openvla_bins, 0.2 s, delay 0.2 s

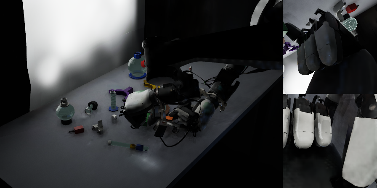R 101 90 1246, -62 56 54, 22 -54 81, 17, tips 44 95 67, 45 51 72, 27 74 5, 40 74 -9, 51 73 -27. L 10 94 1239, 8 20 98, -100 -3 9, 20, tips 36 -95 68, 35 -49 70, 12 -75 5, 24 -76 -10, 38 -77 -26. Camera 737, 0 -86 -51

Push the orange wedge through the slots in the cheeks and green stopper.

128 130 125 128 129 129 0 128 128 128 128 128 128 128 128 128 128 128 128 128 128 128 128 128 128 128 128 128 0 128 128 128 128 128 128 128 128 128 128 128 128 128 128 128
